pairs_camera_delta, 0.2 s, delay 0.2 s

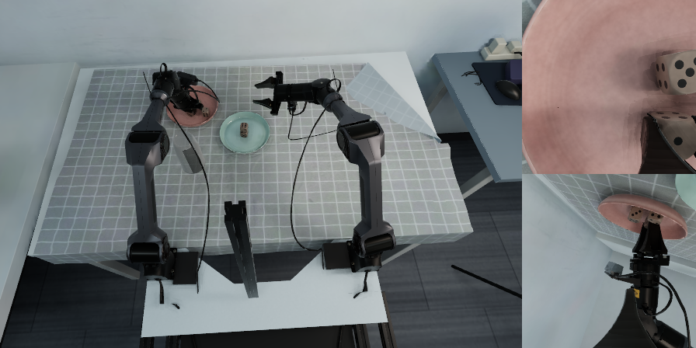R -11 -270 1030, -89 -7 44, -13 98 -11, 49. L -268 -244 1153, 11 21 97, 94 31 -17, 26. Camera 937, -2 -46 -89

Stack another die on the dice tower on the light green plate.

R: position x=+0 y=+0 z=+0 rotation rx=-0.1 ry=+0.0 rz=+0.0 grip=+1 | L: position x=+16 y=+5 z=-63 rotation rx=+0.6 ry=+11.6 rz=-5.3 grip=-25
